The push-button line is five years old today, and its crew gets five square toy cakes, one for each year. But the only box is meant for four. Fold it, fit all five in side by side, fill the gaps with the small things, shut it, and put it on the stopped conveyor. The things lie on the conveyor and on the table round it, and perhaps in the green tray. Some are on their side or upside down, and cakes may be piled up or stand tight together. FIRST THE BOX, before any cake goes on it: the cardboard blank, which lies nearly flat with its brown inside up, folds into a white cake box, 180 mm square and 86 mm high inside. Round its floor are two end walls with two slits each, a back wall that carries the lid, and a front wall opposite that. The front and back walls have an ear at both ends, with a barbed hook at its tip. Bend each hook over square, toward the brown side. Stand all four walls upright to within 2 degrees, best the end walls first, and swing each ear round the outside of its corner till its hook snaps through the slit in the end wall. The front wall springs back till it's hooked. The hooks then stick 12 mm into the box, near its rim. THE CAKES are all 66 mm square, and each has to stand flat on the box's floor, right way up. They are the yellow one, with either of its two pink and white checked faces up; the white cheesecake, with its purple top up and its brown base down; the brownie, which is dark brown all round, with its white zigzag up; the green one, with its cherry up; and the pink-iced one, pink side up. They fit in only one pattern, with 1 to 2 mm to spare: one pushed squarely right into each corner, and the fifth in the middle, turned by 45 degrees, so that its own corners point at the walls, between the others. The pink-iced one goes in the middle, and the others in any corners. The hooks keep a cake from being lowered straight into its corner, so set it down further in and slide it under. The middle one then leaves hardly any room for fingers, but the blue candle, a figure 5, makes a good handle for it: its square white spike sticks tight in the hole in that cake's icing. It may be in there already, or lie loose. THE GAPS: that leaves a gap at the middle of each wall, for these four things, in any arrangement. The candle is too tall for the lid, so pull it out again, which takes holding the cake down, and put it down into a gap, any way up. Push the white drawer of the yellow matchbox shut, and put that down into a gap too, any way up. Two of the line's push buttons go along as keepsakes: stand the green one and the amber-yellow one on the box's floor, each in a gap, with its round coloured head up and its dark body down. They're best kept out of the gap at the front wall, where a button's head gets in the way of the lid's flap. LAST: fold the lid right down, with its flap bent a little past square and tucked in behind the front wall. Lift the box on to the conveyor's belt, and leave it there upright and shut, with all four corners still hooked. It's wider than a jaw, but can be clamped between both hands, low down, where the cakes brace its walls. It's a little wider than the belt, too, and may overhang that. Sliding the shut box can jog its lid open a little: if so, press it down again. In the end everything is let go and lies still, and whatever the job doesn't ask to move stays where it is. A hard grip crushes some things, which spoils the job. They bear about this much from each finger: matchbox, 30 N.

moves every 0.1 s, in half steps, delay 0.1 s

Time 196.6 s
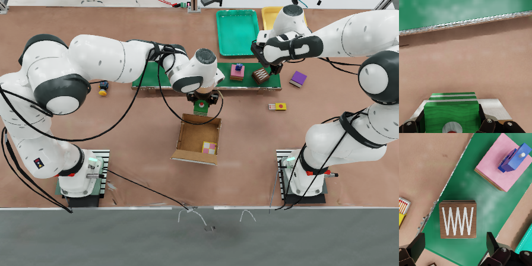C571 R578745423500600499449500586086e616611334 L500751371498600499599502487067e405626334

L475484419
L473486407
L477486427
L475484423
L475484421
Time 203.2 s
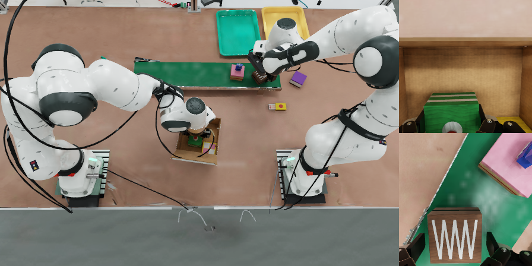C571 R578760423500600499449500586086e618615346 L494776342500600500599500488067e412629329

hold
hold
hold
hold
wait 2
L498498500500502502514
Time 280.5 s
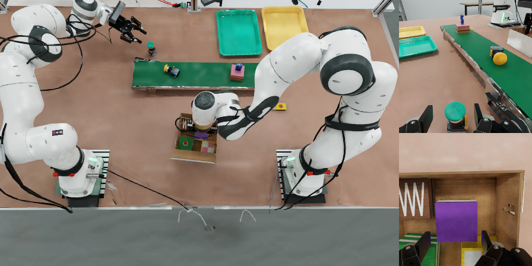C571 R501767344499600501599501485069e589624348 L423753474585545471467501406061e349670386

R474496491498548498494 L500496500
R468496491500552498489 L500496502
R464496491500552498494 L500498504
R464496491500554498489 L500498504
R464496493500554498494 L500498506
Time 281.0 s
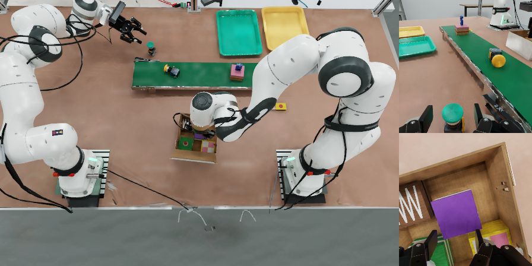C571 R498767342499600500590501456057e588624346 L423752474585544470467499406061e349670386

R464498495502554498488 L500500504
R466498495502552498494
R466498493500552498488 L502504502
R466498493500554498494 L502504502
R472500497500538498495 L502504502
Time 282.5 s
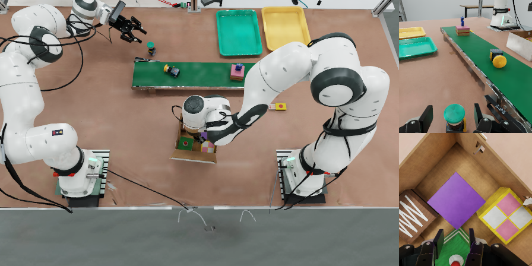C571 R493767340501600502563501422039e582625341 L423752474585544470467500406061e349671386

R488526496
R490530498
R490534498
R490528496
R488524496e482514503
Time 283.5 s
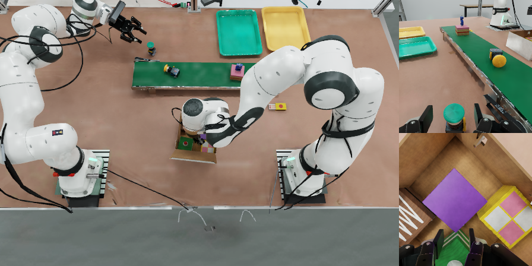C571 R492771340500600501563501422039e579627341 L423752474585544470467499406061e349671386

R496510500
R498506500
hold
hold
hold
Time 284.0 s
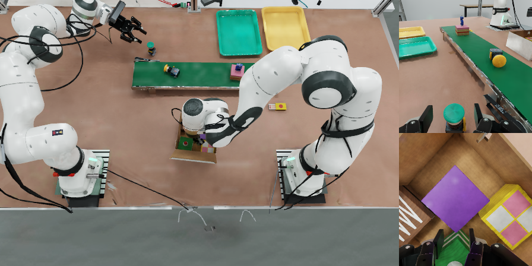C571 R491772339500600500563500423039e578628341 L423752474585544470467499406061e349671386

R500510500
R502522500
R502522500
R500518500
R500510500502500500486
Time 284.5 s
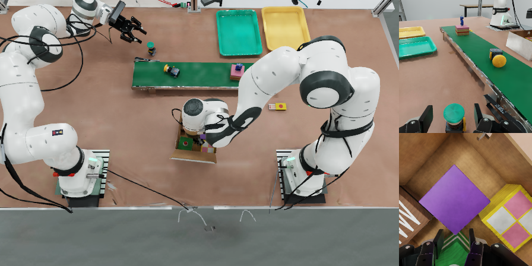C571 R492775339500600499563499422039e577628342 L423752474585544470467499406061e349671386

R498504502504500500486
R498500504504500500487
hold
hold
hold
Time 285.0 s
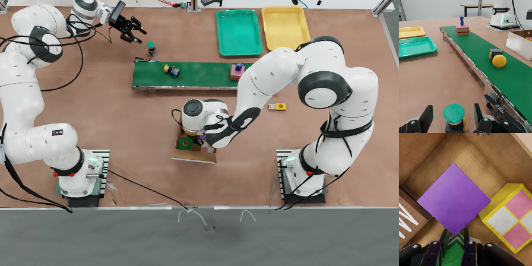C571 R491775339500600499564499423026e577629342 L423752474585544470467499406061e349671386

hold
hold
hold
hold
R510500506
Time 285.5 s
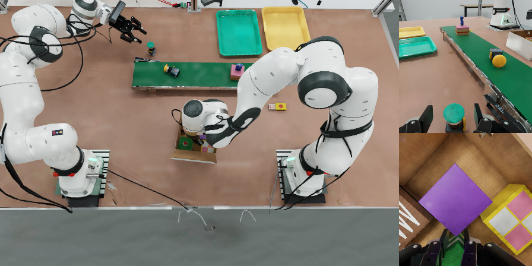C571 R491775340500600500563500423026e577629342 L423752474585544470467499406061e349671386

R518500513
R527500519
R533498521
R539498521e520482493
R543496524e524478491
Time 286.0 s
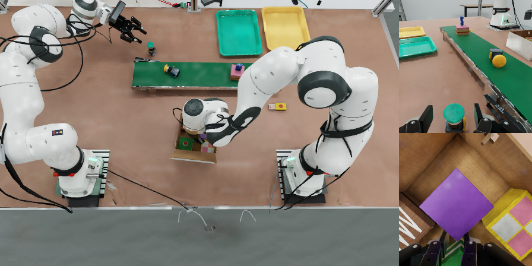C571 R493776342500600501562500421026e577629342 L423752474585544470467499406061e349671386

R547492526
R549488524
R549484522
R551484520
R551484522
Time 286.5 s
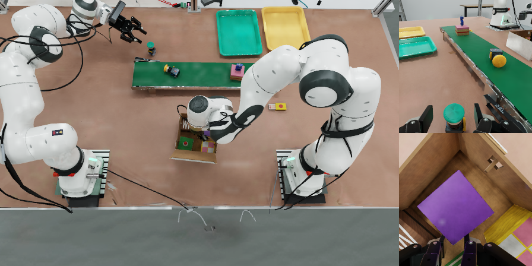C571 R497777347500600502562501422026e579628343 L423752474585544470467499406061e349671386

R553486522
R544488514
R536488507
R528488501
R526488499
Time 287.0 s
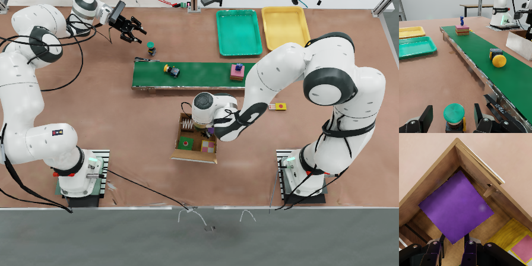C571 R501777349500600502562501422026e581626343 L423752474585544470467499406061e349671386

R524488499
R524488499
R522488499498496500511
R516490499498496500511
R508492498498498500511
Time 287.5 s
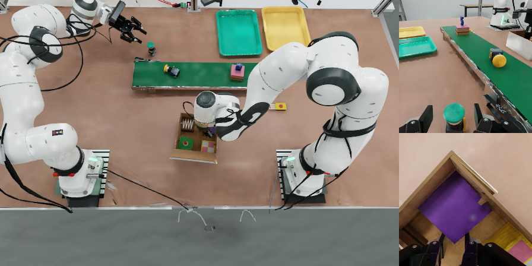C571 R504776350500600501563500422037e583625342 L423752474585544470467500406061e349671386

R498496496
R494500496
R494502496
R494504498
R496504498
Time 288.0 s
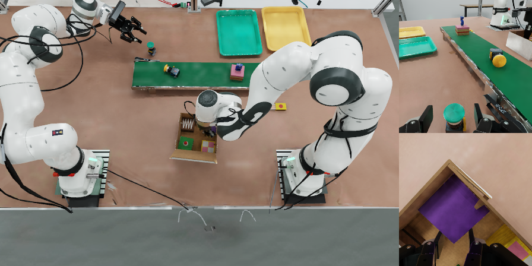C571 R505775350500600500563500423037e584624342 L423752474585544470467500406061e349671386

R496504500
R496504500
R488504494
R480504487
R477504485
R476504487
R476506489
R476508487
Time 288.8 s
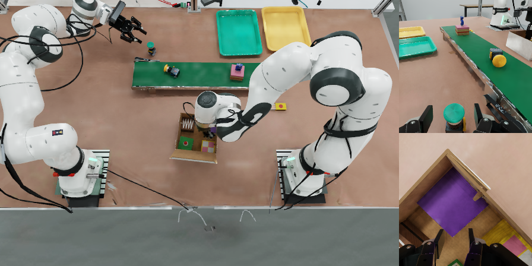C571 R503774348499600500564501423038e583624342 L423752474585544470467499406061e349671386

R475508485
R473508483
R475508485
R478508489
R484508493502506498500
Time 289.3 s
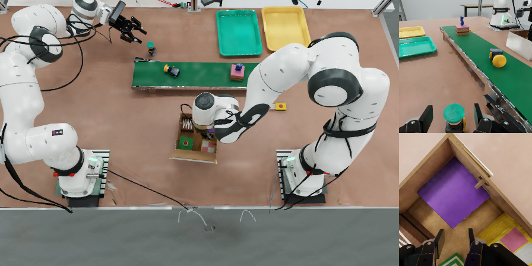C571 R500774346499600499565500424038e582625341 L423752474585544470467499406061e349671386

R486506496502506498500
R488506498502506498500
R488506498502506498500
R490506500
R494506504
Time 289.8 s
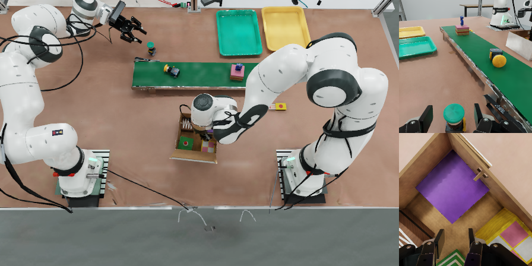C571 R499774345499600499564500423038e581625341 L423752474585544470467499406061e349671386

R498506504
R500504504
R502502504
R502498504
R502498504
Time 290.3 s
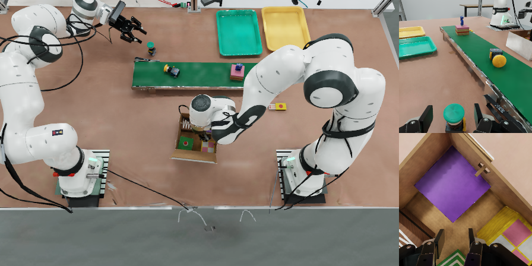C571 R499775345500600500563500422038e580626341 L423752474585544470467499406061e349671386

R500498504
hold
hold
hold
hold
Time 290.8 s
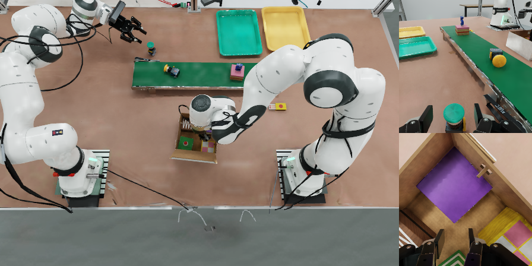C571 R499775345500600500563500423038e580626341 L423752474585544470467499406061e349671386

R500496500500484500494
R500496498500470500494
R498496496500456500490
R498494496498450498495
R498494496498448498491
R496494496496446500495
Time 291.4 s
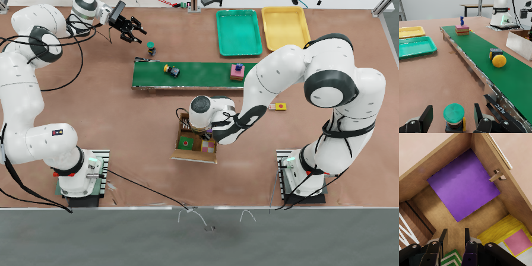C571 R498775345500600502579501438027e580626342 L423752474585544470467499406061e349671386

R496496496496446500490
R496498494496446500494
R496500494496446500490
R494502492496444500495
R494502492494444500490
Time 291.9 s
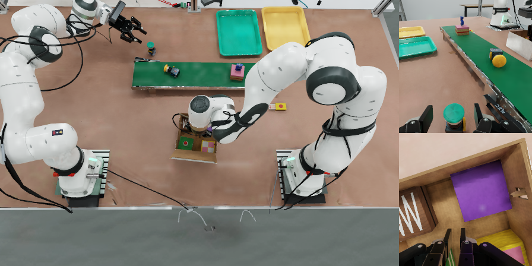C571 R498774345500600503594501467012e582626344 L423752474585544470467499406061e349671386

R494500492494446500494
R494502494494460500495
R496502494496476500500
R493502468496486500500
R492502442496490500500
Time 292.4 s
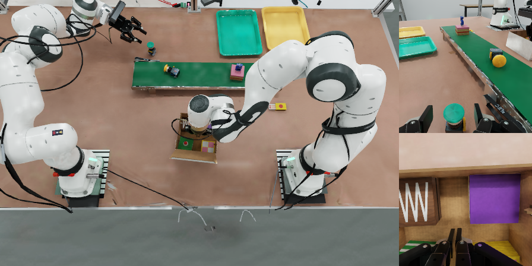C571 R497773345500600502599501486006e582627345 L423752474585544470467499406061e349671386

R491502420496492500500
R491502408496494498500
R496502430
R502502456
R503502480
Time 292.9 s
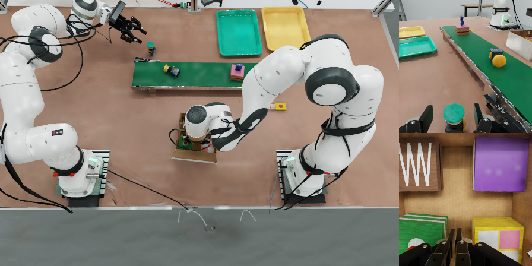C571 R495773332500600501600500490006e580627343 L423752474585544470467499406061e349671386

R504502492
R504502494498500500517
R504502494498500500517
R504502494498500500515
R502502494
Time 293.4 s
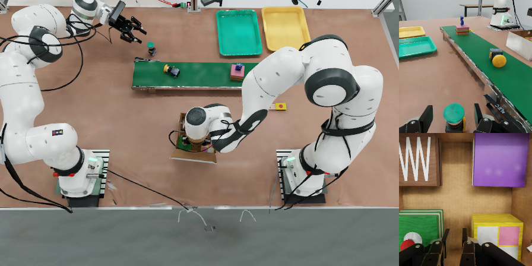C571 R495773332500600501600500490023e579627342 L423752474585544470467499406061e349671386

R502502494
R502502494
R502502494
R502502494
R502502494
R502502494
R502502494
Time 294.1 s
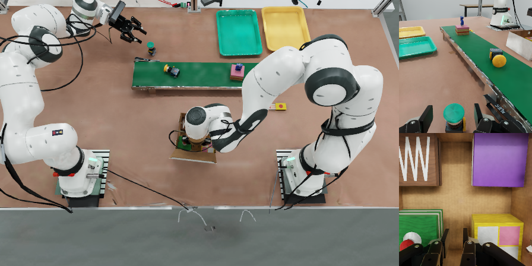C571 R495773332500600501599500490023e580627343 L423752474585544470467499406061e349671386

R502502494498500500484
R502502494500500500484
R502502496500500500485
hold
R496496508
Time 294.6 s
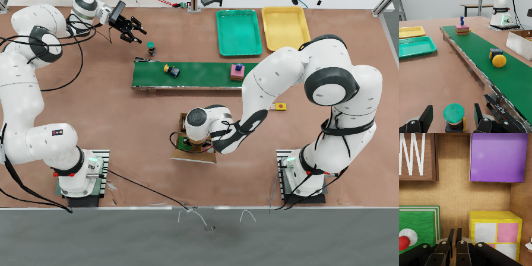C571 R496774330501600499600499491007e579627343 L423752474585544470467499406061e349671386

R496494510
R496494510
R496494510
R496494510
R496494508
R501496532
R504496556
R509496576
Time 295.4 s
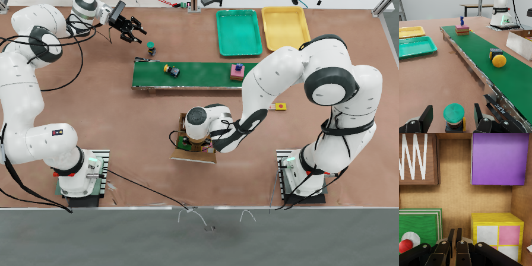C571 R496774334500600500599500488007e580627344 L423752474585544470467499406061e349671386

R511498586
R510498562
R508500552498494500500
R506500544498492500500
R505500542498492498500
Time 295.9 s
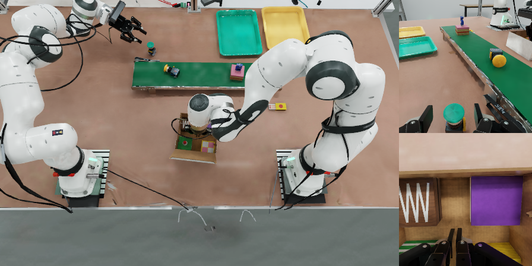C571 R497774347499600501599501487007e583627347 L423752474585544470467499406061e349671386

R503500530498494498500
R503502526498494498500
R503504520498494498500
R505504520496494498500
R505504520496494498500
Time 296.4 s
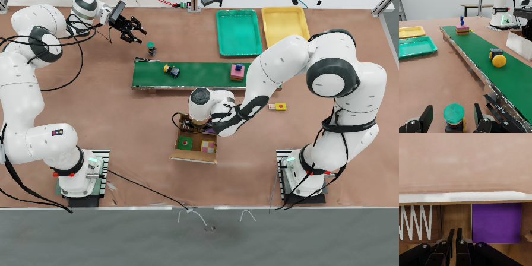C571 R497773353499600502599502487007e584628349 L423752474585544470467499406061e349671386

R503504520496494498500e498504504
R503506516496494498500e496504504
R502504514496494498500
R500504506496494498500
R498504500496496498500
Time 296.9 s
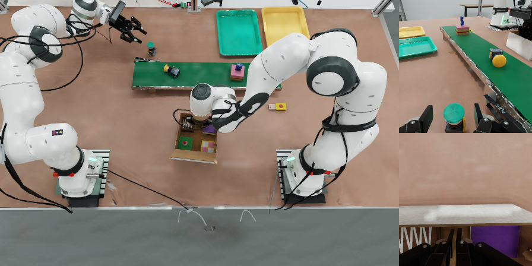C571 R498773358499600502599502488007e584628349 L423752474585544470467499406061e349671386

R498504494494496498500
R498504492494496498500
R498504492494496498500
R498504492494496498500
R500504494496496498500
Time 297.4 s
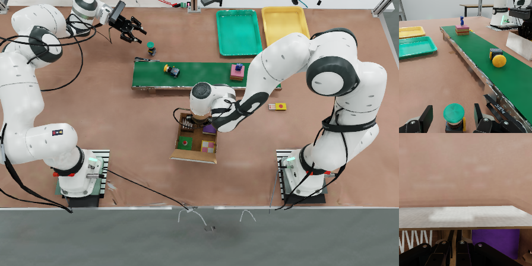C571 R498773358499600501599502489007e584628349 L423752474585544470467499406061e349671386

R500504494
R500504496
R498504496
R498504498
R498504500
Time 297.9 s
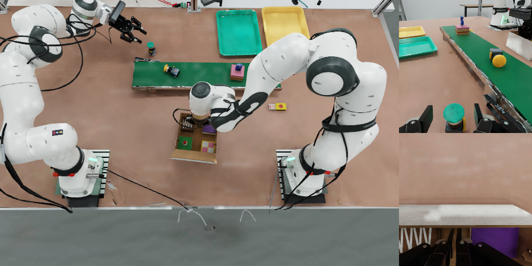C571 R498773357500600500599500490007e584628349 L423752474585544470467499406061e349671386

hold
hold
hold
hold
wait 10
R500498500500500500517
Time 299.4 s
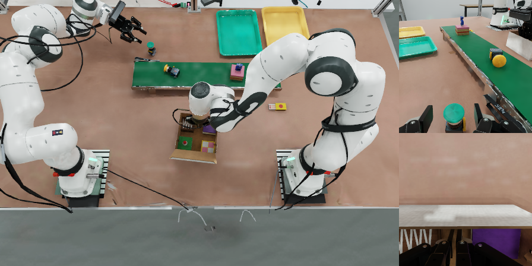C571 R498774357500600500599500490007e584628350 L423752474585544470467499406061e349671386

R500498500500500500517
R500498500500500500515
hold
hold
hold
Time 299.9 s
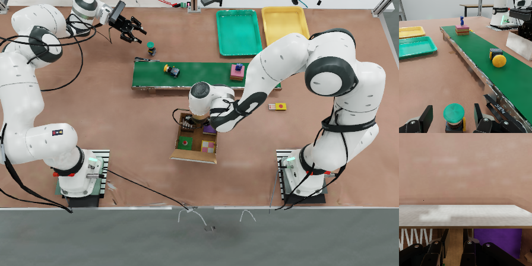C571 R498774357500600500599500490023e584628350 L423752474585544470467499406061e349671386

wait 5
R502500500500500500484
R502500500500500500484
R502500500500500500485
hold
hold
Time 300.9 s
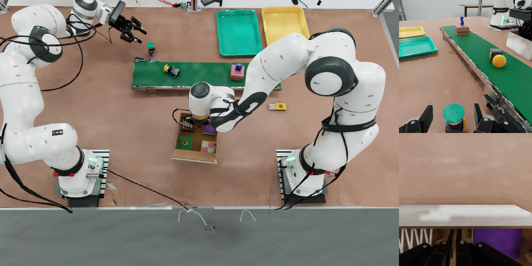C571 R498774357500600500599500490007e584628350 L423752474585544470467499406061e349671386

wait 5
R500500494500484500500
R500500490500466500500
R500500486500454500500
R501502484500450500500
R500504486500446500500
R500506486502446500500
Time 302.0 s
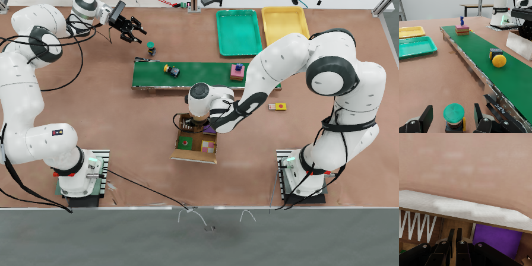C571 R498773355500600499599500516007e584628350 L423752474585544470467499406061e349671386

R498506486502444500500
R498508486502444500500
R498508486500444502500
R498508488500444502500
R498508488500446502500
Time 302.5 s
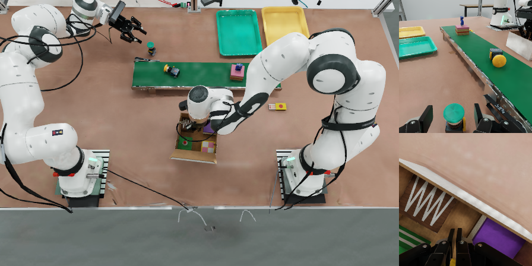C571 R497773352500600499587500550007e585629351 L423752474585544470467499406061e349671386

R498508486502446502500
R497508484502444500500
R497506484502444500500
R497506484500444500500
R494506486500444502500
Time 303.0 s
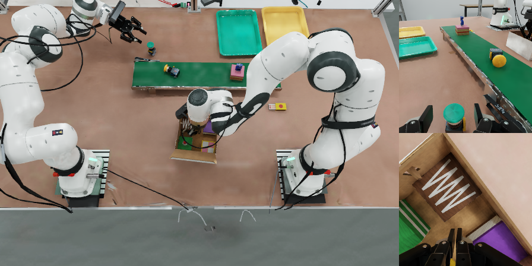C571 R497773349501600499564500577007e585629353 L423752474585544470467499406061e349671386

R494506488500444502500
R494508488500446502500
R494508486500446502500
R492506486500444502500
R492506486500444502500
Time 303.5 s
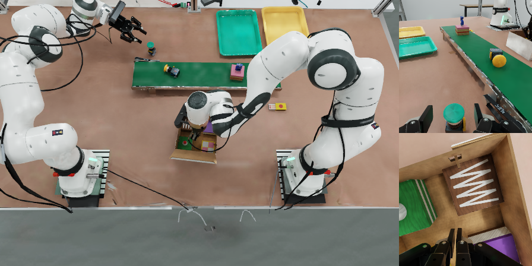C571 R497773346501600499533500594007e586630355 L423752474585544470467499406061e349671386

R492506486500444502500
R492506492500462502500e498510510
R492506496500478502500e498508508
R482506499502490502500
R474506501502494502500
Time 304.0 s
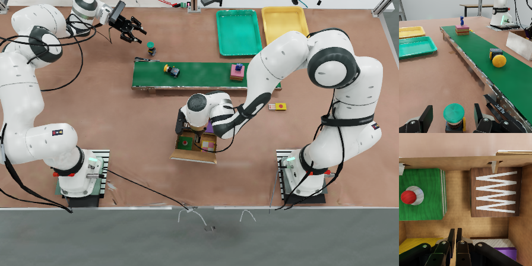C571 R497773344501600499512501599007e586631356 L423752474585544470467499406061e349671386

R468506503
R464506503
R462508503
R462510503
R462510503
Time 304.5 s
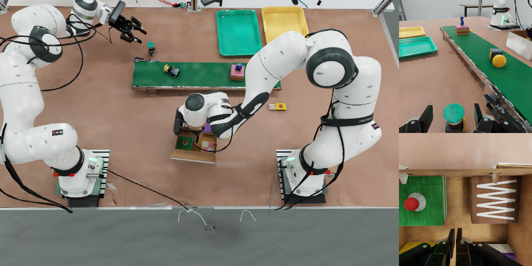C571 R493772344501600499511501599007e585632356 L423752474585544470467499406061e349671386

R466510503
R474512505
R480512505
R484512505
R484510505
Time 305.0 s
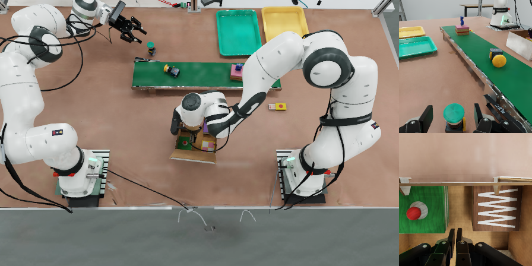C571 R491773344501600498511502599007e583634357 L423752474585544470467499406061e349671386

R484510503
R484508503
R488506502
R494504500
hold
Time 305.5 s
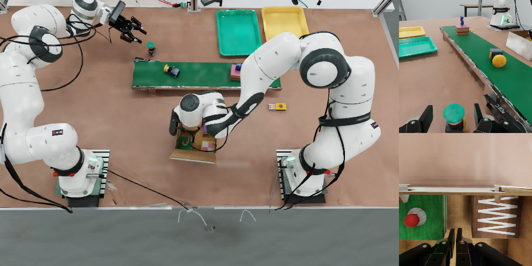C571 R489774345500600499509501600007e582635357 L423752474585544470467499406061e349671386

hold
hold
hold
hold
hold
hold
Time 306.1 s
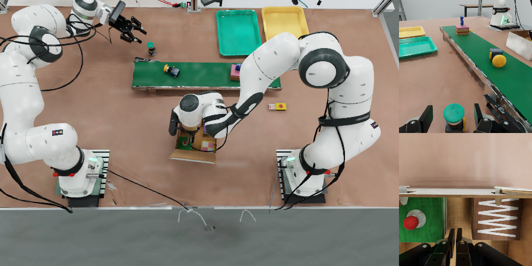C571 R489774345500600499509501600007e581635357 L423752474585544470467499406061e349671386

hold
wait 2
R476498503
R452498504
R452498504
R462504503
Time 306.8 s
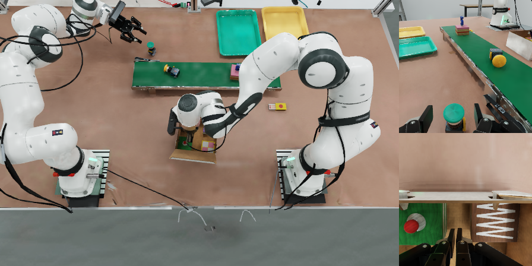C571 R486772345500600501509499600007e581636357 L423752474585544470467499406061e349671386

R478512499
R488514500
R492512502496502500517
R492510502496502500517
R492508500498500500515
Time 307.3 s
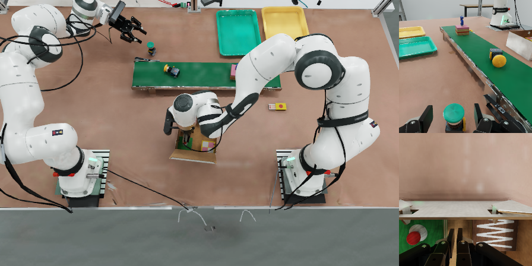C571 R484773346500600501510499599021e579637357 L423752474585544470467499406061e349671386

R494506498
R498504498
R498504498
R498504498
R500504498
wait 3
R500502498498500502483
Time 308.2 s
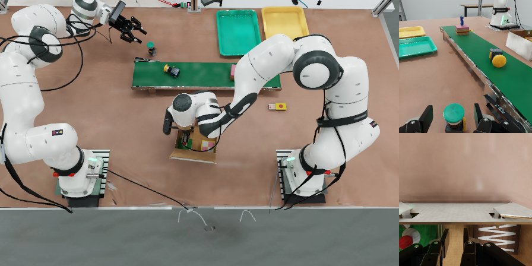C571 R483773346501600500510500599023e578638358 L423752474585544470467499406061e349671386

R500502498498500502483
R500502498498500502484
hold
R500492502
R500488504
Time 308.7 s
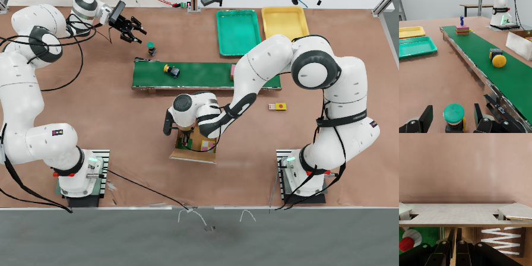C571 R483775345500600499511501599007e578639358 L423752474585544470467499406061e349671386

R500488504
R502490506
R504490504
R504490504
R530492499
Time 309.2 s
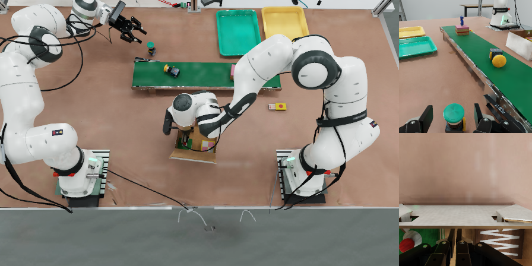C571 R482774345499600499510501599007e579638358 L423752474585544470467499406061e349671386

R558494496
R584498491
R600498490
R606498490
R606496490
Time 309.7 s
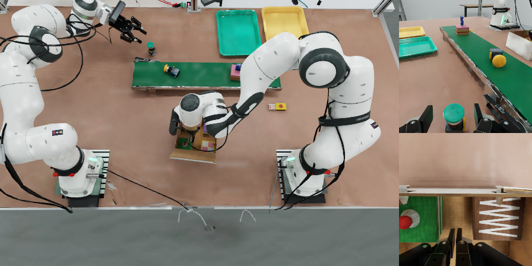C571 R492774345500600499510501600007e583634357 L423752474585544470467499406061e349671386

R604494488
R602494488
R574494491
R548494496
R524494497
